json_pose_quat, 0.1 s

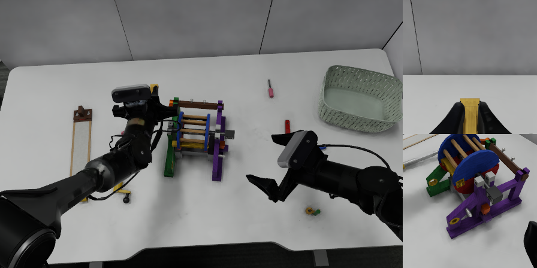R 264 -119 207, 50 69 -52, 81 -59 -1, 99. L 450 125 191, 92 -11 -38, -8 -99 9, 10. Camera 14 11 861, 43 0 -90, -4 -100 -2
{"right": {"position": [0.264, -0.119, 0.207], "rotation": [0.228, -0.779, -0.393, -0.433], "gripper": 0.099}, "left": {"position": [0.450, 0.125, 0.191], "rotation": [0.059, 0.830, -0.007, 0.555], "gripper": 0.010}}

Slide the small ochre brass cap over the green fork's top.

{"right": {"gripper": 0.100}, "left": {"position": [0.379, 0.102, 0.208], "rotation": [0.069, 0.826, -0.023, 0.559], "gripper": 0.000}}
